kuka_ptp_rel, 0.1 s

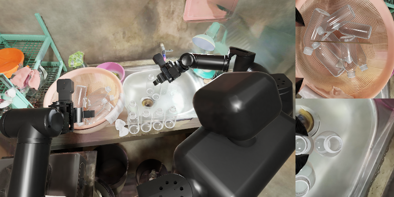R joints -61 -46 71 -83 -109 40 -46, 570 -246 40, 47 0 -88, 0 -100 0, 30. L joints -82 70 -60 -109 101 75 12, 491 263 274, 46 -32 -83, -58 -82 -1, 80. Camera -4 316 972, 45 -38 -81, -63 -78 2

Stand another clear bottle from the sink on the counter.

R: PTP_REL {A1 -0.20, A2 -0.26, A3 -0.12, A4 -0.45, A5 -0.33, A6 0.21, A7 -0.28}
R: GRIP(20.5)
L: GRIP(79.9)
